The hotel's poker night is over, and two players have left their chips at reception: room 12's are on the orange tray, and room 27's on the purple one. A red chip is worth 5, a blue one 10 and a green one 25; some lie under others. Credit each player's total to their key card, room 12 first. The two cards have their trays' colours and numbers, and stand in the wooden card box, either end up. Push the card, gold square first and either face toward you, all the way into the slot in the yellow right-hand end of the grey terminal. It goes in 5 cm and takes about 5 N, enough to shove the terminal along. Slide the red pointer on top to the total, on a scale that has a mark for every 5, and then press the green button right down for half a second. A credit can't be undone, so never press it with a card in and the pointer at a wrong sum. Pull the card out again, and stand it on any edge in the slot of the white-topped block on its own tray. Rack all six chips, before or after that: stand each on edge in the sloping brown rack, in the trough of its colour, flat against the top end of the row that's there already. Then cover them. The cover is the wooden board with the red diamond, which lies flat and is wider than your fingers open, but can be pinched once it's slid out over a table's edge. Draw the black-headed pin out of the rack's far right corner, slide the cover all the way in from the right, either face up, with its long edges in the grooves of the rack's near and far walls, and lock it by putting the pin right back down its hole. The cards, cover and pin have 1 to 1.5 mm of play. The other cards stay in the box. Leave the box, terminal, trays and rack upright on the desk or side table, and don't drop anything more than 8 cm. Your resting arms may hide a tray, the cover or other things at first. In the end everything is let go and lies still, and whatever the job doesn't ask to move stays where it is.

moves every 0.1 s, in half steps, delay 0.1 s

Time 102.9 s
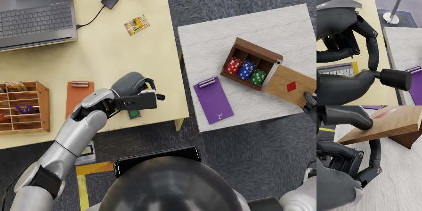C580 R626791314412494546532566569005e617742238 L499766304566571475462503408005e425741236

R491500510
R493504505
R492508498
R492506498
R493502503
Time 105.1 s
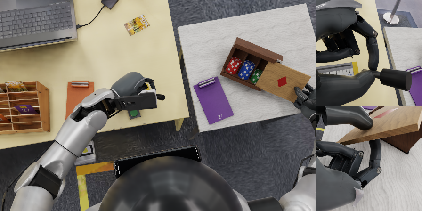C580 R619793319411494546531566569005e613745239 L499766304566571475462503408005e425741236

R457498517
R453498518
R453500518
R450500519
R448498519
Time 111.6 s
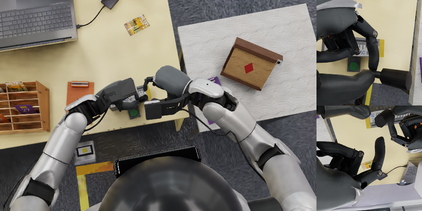C580 R497758302442579481442476578030e586750254 L486770299577551462478465409005e421745227

R480536489
R477532491
R487520495500500498468
R495508497500500498468
R500502500500500500487
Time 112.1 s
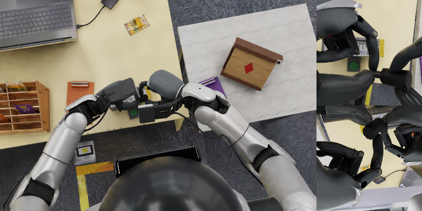C580 R493764301442579481442476578016e584751253 L486770299577551462478465409005e421745227

R500500498500500500487
R500500498500500500487
R500500500
R500500500
R500502500
R500500500
R500500500 L500500500500500500525
L500500500500500500525
L500500500500500500516
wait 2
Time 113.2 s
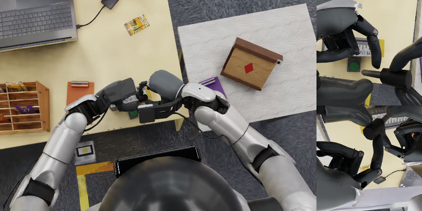C580 R493764301442579481442476578016e584751253 L486770299577551462478465409022e420745228

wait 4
L479486510
L456470521
R527508506503506495490 L465476521
R553514512508512492490 L485490511
R594526521514520485490
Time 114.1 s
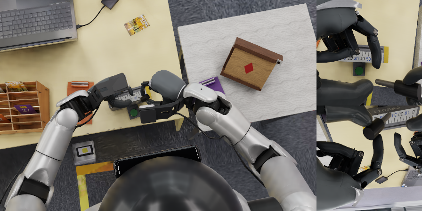C580 R496765301443581484443476579016e587750252 L481767302577551462478465409022e417743229

R621532526517526479490
R636534525518528475490
R635532520520526474490
R633530520521524470490
R635528520521524470490
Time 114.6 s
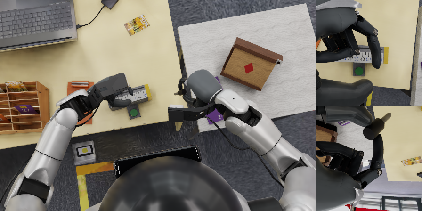C580 R526772308460591509456472585016e606747244 L481766302577551462478465409022e417743229

R635522520526524469490
R637520521526522467490
R634516524526520467490
R635512527528518465490e548464470
R635506531530514466490
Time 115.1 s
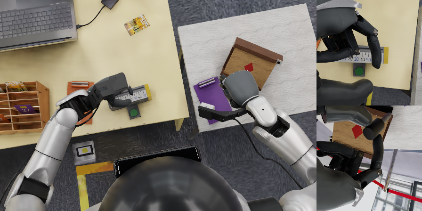C580 R560777314491593537463463585016e623738236 L481766302577551462478465409022e417743229

R634502533531512464490
R633494537531510462490
R630488540531506462490
R605484534525504471490
R578484528517502477490
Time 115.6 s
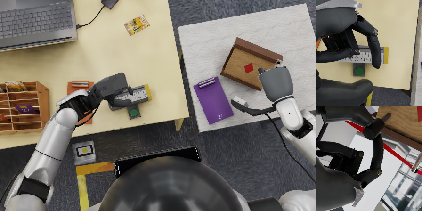C580 R592775324522577561456452576016e632729233 L481766302577551462478465409022e417743229

R538490515509500488490
R515496506
hold
hold
hold
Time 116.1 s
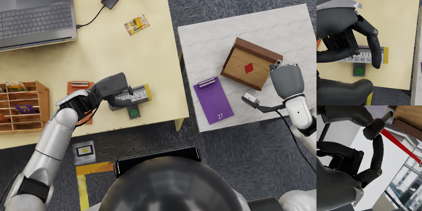C580 R599774326527571565453451574016e633727234 L481766302577551462478465409022e417743229

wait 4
R502500500502500500490
R505500503504498501490
R507506506
R504508509
R499506506
R499504506
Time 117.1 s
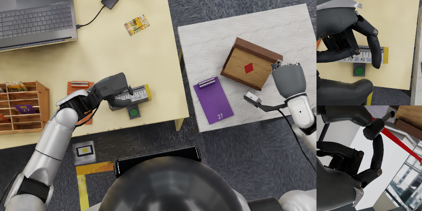C580 R601774327527570566453450572016e633728234 L481766302577551462478465409022e417743229

R499506506
R500508508
R502510509
R504510509
R504510509
